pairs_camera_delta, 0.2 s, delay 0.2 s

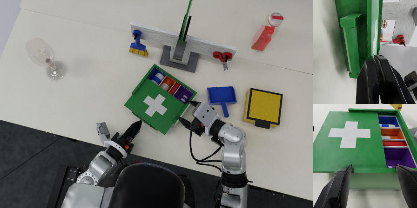R 86 20 887, -73 -42 55, 59 -78 20, 50. L -51 59 883, 59 -70 41, 13 -41 -90, 0. Camera 940, 0 -26 -97

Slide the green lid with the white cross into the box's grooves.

R: position x=+1 y=+2 z=+3 rotation rx=-1.3 ry=+0.6 rz=+0.3 grip=+1 | L: position x=+2 y=+2 z=+7 rotation rx=-0.4 ry=-0.4 rz=+0.2
